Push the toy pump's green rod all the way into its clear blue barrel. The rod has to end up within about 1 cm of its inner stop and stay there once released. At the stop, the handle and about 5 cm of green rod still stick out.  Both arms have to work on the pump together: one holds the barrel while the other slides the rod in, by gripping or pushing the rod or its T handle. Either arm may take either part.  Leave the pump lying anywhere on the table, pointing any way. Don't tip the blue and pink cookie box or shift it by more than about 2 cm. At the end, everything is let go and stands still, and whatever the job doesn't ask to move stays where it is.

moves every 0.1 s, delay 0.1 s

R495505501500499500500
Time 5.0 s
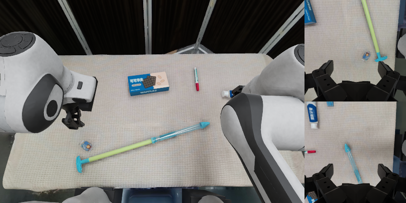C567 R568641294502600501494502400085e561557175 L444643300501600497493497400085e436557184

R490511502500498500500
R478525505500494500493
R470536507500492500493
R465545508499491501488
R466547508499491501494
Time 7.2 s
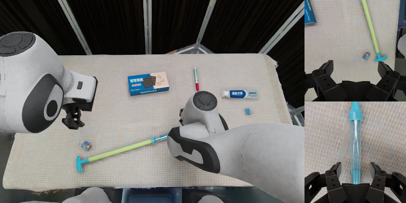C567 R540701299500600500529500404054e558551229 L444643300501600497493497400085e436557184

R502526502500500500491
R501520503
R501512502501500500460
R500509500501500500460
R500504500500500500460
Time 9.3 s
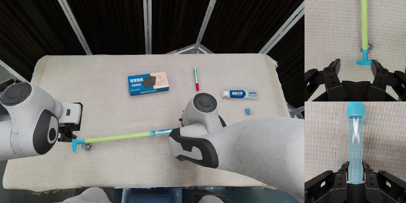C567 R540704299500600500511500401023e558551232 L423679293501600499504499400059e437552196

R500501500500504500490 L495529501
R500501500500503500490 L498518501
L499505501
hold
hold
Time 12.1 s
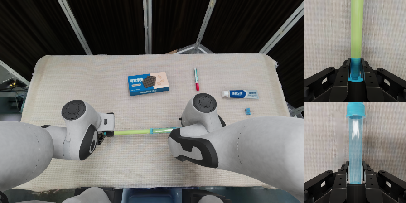C567 R540704299500600500505500400023e558552233 L447705295500600500505500400017e440549233

R500512500 L549510502
R500514501 L549511503
R500514501 L548510503
R500511501 L541507503
R501509501 L537506503
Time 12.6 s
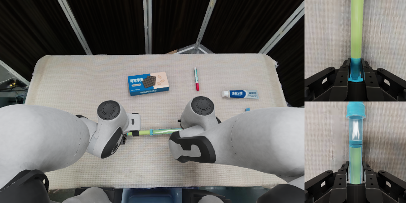C567 R540710299500600500505500400023e557554239 L471710295500600500505500400017e447552242

R501505501 L529503503
R501504500 L525502502
R500502500 L515500501
L510499501
L507499501
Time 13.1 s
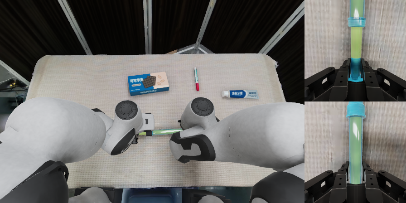C567 R541712299500600500505500400023e557555242 L482712296500600500505500400017e451554247

R498501500 L507499501
R498501500 L506499501
R497501500 L506499501
R497501500 L506499501
R497501500 L506499501
R497501500 L506499501
R497501500 L506499501
R497502500500500500540 L506500501500500499540
R497503500500500500540 L506501501500500499540
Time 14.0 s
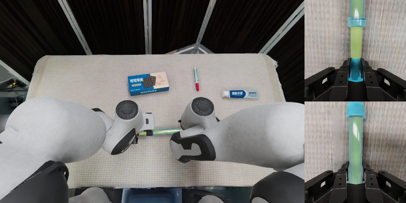C567 R541712299500600500505500400023e557554242 L482712296500600500505500400017e451554247

R497501500500500500540 L506499501500501500540
R501498500500501500540 L501497499500500500540
R503483500500501500540 L500483500500500500540
R502470499500500500536 L500470500500500500540
R501454498499500500528 L500454498499500501531
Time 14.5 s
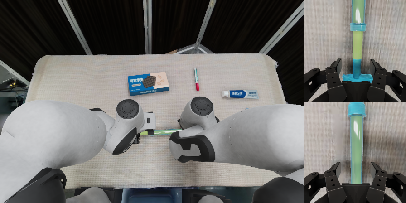C567 R540708299500600501505501400062e557553238 L484708297500600500504500400059e450553242

R501448497499501500519 L500448497499500500521
R502456498499500500510 L500455497499500500512
R502467498 L500466497
R501488498 L500486498
R501497500 L501496500
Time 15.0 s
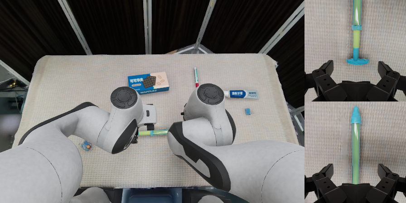C567 R540687299501600500505500400085e559548213 L483686297499600500505500400084e443548218

R501502500 L501502499
hold
hold
hold
hold
hold
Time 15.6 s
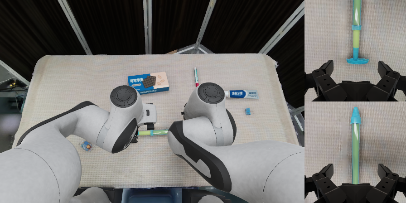C567 R540687299500600500505500400085e559548212 L484686296500600500505500400084e442548217

hold
hold
hold
hold
hold
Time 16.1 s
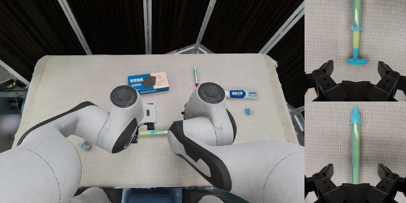C567 R540687299500600500505500400085e559548213 L484686296500600500504500400084e442548217

hold
hold
hold
hold
hold
